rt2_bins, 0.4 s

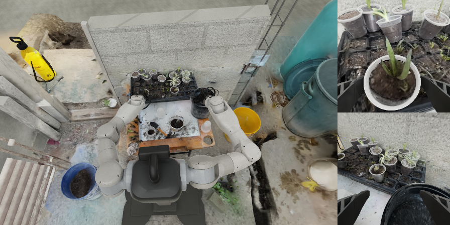R 569 -290 269, 77 35 -54, 41 -91 1, 82. L 702 84 129, 74 -18 -64, -23 -97 1, 81. Camera -151 -49 1328, 49 -3 -87, -8 -100 -1

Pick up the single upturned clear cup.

0 128 128 128 128 128 128 0 109 132 151 128 128 128 0
